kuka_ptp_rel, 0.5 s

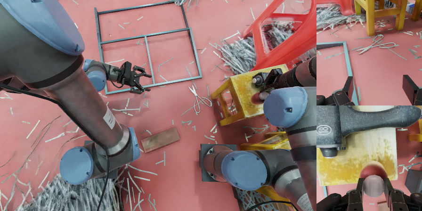R joints -87 -57 -133 -80 90 83, 260 -384 380, 0 0 -100, -99 -17 0, 31. L joints -67 -120 -137 -54 37 136, 384 62 153, -5 -89 -46, -100 5 0, 72. Camera 77 5 945, 23 1 -97, 3 -100 0

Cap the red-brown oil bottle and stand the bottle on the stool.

R: PTP_REL {A1 0.00, A2 -1.32, A3 -3.94, A4 5.25, A5 -0.01, A6 -0.02}
R: GRIP(0.0)
L: GRIP(72.1)
